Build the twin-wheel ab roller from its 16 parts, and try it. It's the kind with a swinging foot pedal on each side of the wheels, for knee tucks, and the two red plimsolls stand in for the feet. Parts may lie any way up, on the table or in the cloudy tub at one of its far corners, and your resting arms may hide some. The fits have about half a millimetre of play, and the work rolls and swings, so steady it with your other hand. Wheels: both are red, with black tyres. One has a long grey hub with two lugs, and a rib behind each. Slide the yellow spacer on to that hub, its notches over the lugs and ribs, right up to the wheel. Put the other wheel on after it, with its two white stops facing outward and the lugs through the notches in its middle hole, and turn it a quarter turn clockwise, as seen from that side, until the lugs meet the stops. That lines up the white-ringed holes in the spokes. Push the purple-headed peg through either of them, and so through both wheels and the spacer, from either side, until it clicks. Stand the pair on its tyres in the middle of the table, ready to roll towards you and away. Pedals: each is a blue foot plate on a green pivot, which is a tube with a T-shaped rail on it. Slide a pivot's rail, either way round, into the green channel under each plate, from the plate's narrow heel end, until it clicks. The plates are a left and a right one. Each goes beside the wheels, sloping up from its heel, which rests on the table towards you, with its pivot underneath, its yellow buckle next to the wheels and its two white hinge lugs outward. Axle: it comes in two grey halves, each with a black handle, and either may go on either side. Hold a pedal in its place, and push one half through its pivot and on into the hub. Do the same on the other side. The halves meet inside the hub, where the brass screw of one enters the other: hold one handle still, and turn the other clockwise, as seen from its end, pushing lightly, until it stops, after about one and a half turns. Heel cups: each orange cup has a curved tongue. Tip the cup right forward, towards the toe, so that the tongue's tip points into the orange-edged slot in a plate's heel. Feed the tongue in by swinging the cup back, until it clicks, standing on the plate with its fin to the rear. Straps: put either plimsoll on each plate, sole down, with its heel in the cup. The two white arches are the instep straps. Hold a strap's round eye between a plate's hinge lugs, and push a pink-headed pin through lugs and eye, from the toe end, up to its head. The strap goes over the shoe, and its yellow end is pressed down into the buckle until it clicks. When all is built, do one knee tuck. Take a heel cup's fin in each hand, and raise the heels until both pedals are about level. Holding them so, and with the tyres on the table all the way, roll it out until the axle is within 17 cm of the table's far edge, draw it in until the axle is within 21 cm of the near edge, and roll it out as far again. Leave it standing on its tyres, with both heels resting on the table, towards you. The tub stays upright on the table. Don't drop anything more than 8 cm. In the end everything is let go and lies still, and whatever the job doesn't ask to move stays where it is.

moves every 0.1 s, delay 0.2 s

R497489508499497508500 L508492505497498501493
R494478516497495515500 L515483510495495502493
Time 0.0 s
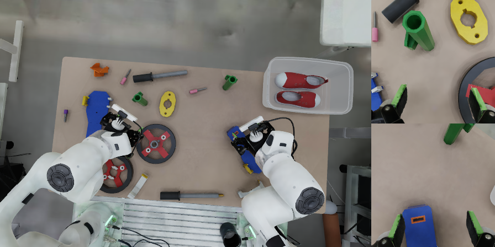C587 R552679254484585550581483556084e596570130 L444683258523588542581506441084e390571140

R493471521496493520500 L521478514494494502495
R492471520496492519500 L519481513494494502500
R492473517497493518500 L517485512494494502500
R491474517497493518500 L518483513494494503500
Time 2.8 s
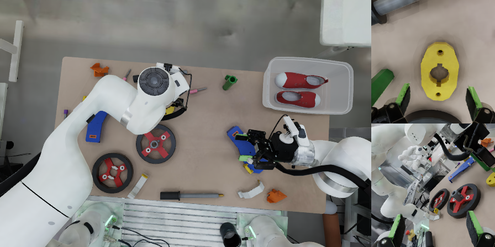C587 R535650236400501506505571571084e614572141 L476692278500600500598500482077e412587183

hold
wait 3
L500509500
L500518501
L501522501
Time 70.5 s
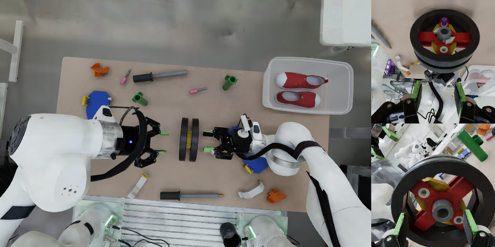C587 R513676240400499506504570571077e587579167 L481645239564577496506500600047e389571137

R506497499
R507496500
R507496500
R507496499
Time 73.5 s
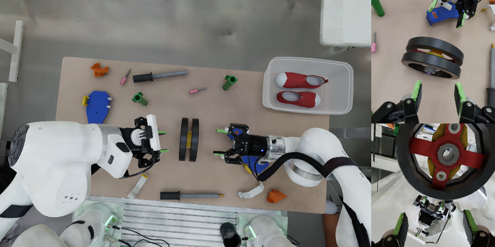C587 R522663240401508512490526404077e594572149 L479647241559581495513485402047e382572140

R511512500491509488500 L490508515504509509500
R511512499491509487500 L490507515505509509500
R512510500490509487500 L490508515505510509500
R511509499490509487500 L490508515504510509500
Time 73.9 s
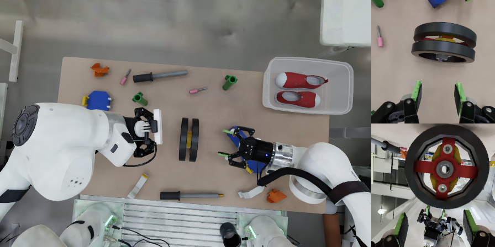C587 R527667240407528522481515403077e596570136 L475650247547588494500493400047e387571146

R511511499490508487500 L490508515504509509500
R512511499491508487500 L490507516504509509500
R512510500491509487500 L489508515504510509500
R512510499490509487500 L489508516504510509500
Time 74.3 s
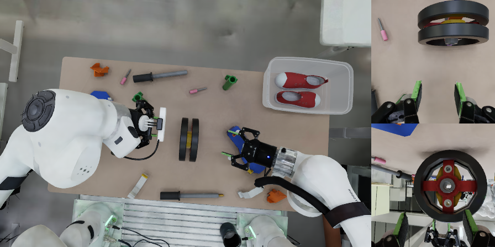C587 R532672240417549528471506404077e597570128 L470654253534594494486499401047e391572151

R511511499490509487500 L490508515504509509500
R512510500490509487500 L490507515504509509500
R513510499491509487500 L490507515505510509500
R514510499491508487500 L490507515505510509500
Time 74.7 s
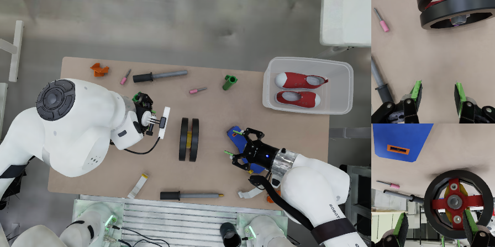C587 R538676241433568530458499409077e596570124 L465657259520598496472502404047e395572155

R514510499490509487500 L490508515504509509500
R514510500490509487500 L491508516504509509500
R512510500490509487500 L490508516504509509500
R513511500490509487500 L490508515504509509500
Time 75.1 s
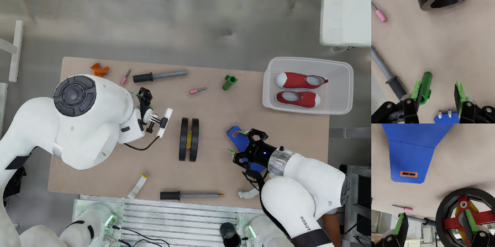C587 R544680240451583527447496416077e593570123 L461660265506600501458504409047e398573158

R513510501490508486500 L490508515505510509500
R513509501490508487500 L491508515505510509500
R507505501494505493500 L495505509502505505500
R506505501496505493500 L495505508502504504500
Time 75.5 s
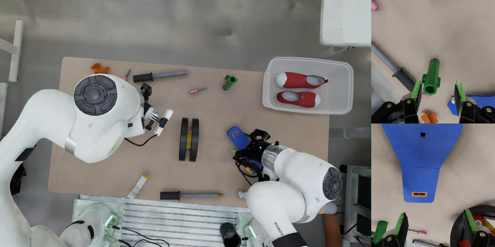C587 R549684240471594520435496424077e590570124 L456663271493599509445503417047e401574161

R508506500495506492500 L494504510503506505500
R507506500494505491500 L494506510503506506500
R503503502496502496500 L498505505501503503500
R503503501497502497500 L498503505501502503500
